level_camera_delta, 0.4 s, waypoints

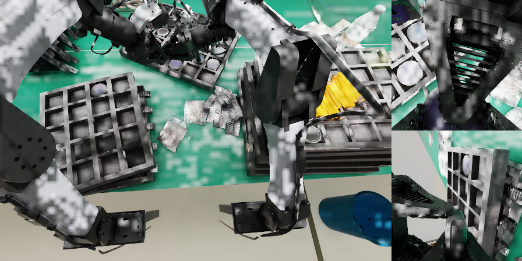R -75 365 385, -91 35 -21, 33 94 10, 13. L -87 355 381, 62 74 27, 44 -4 -90, 47. Camera 547, 3 92 39, 100 -3 0

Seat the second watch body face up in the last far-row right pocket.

R500500500500500500537 L500500500500500500497
